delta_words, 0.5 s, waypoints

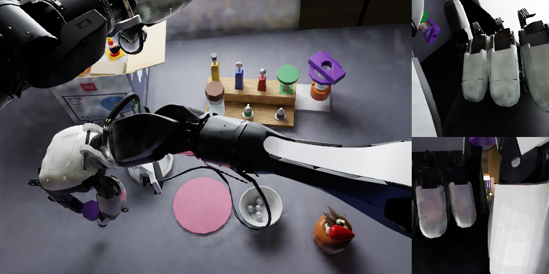R -221 624 212, -23 70 -67, 95 2 -31, 26, tips 40 97 68, 43 45 73, 22 73 5, 37 71 -9, 48 71 -25. L -109 447 421, 23 97 2, 71 -18 68, 24, tips 45 -96 69, 44 -46 72, 22 -72 11, 34 -72 -3, 47 -70 -18. Camera 712, -7 88 47, 100 8 0

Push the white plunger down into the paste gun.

R right 158 up 51 away 94 tipaway 2 cw 20 tipright 1 close 10t500500500l500500500 L tipaway 0 open 6i500499500r500500500
